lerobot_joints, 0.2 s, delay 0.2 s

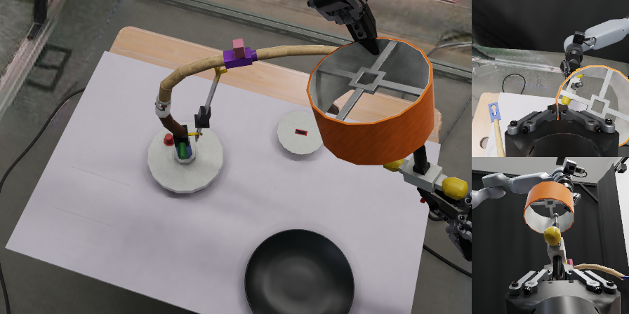R joints -32 28 -25 86 86 30 -71, 437 -138 377, 19 92 34, 98 -19 -2, 15. L joints 104 68 -71 -71 -95 26 71, 510 -12 531, -11 -61 -78, -98 -6 19, 3. Camera 156 30 983, 37 12 -92, 32 -95 0
{"right_j1.pos": -31.8, "right_j2.pos": 27.9, "right_j3.pos": -25.3, "right_j4.pos": 86.0, "right_j5.pos": 85.8, "right_j6.pos": 30.2, "right_j7.pos": -71.5, "right_grip.pos": 16, "left_j1.pos": 103.8, "left_j2.pos": 68.5, "left_j3.pos": -70.5, "left_j4.pos": -71.5, "left_j5.pos": -94.6, "left_j6.pos": 26.3, "left_j7.pos": 70.9, "left_grip.pos": 3}

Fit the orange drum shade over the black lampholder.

{"right_j1.pos": -31.9, "right_j2.pos": 27.9, "right_j3.pos": -25.1, "right_j4.pos": 86.0, "right_j5.pos": 85.8, "right_j6.pos": 30.2, "right_j7.pos": -71.5, "right_grip.pos": 0, "left_j1.pos": 107.3, "left_j2.pos": 72.9, "left_j3.pos": -73.3, "left_j4.pos": -70.5, "left_j5.pos": -96.4, "left_j6.pos": 21.4, "left_j7.pos": 64.1, "left_grip.pos": 0}
